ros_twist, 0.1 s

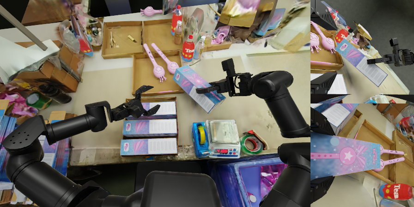R 554 -177 159, 29 59 -75, 55 -75 -38, 95. L 484 70 211, 61 -75 -26, -67 -30 -68, 108. Camera 162 18 909, 36 9 -93, 4 -100 -8

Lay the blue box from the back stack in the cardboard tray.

right_twist: {linear: {x: -0.025, y: 0.117, z: 0.013}, angular: {x: 0.21, y: 0.26, z: 0.44}}
right_gripper: {position: 0.065}
left_twist: {linear: {x: 0.026, y: -0.130, z: -0.013}, angular: {x: 0.50, y: -0.18, z: -0.46}}
left_gripper: {position: 0.108}
